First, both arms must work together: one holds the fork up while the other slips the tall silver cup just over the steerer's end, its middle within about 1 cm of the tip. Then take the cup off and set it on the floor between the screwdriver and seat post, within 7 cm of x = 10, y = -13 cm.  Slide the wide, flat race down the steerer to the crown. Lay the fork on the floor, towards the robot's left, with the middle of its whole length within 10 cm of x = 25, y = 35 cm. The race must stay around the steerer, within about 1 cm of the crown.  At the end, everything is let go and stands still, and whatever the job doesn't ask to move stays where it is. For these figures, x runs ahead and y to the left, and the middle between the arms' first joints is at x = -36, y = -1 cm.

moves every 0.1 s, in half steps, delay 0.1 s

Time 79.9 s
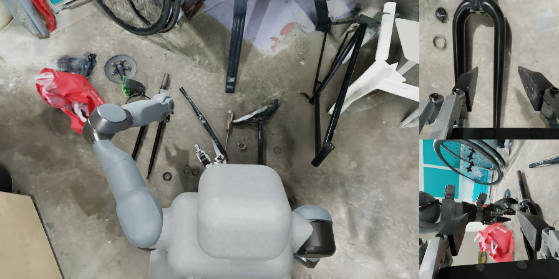C572 R487819357454509588521598501064e591782242 L438854395481597516597521487050e420713334

hold
hold
hold
hold
hold
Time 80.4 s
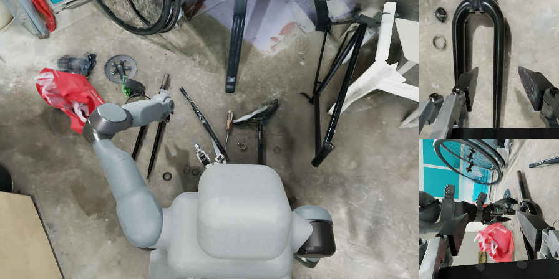C572 R487819357454509588521598501064e591782242 L439854395481597516597521487050e420713334

hold
hold
hold
hold
hold
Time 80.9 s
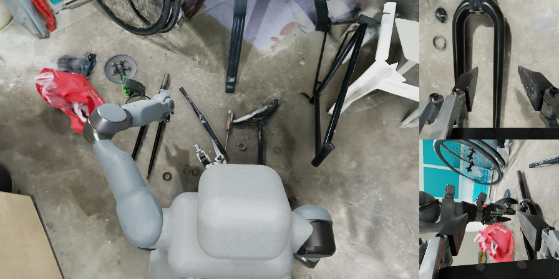C572 R487819357454509588521598501064e591782242 L439854395481597516597521487050e420713334

done
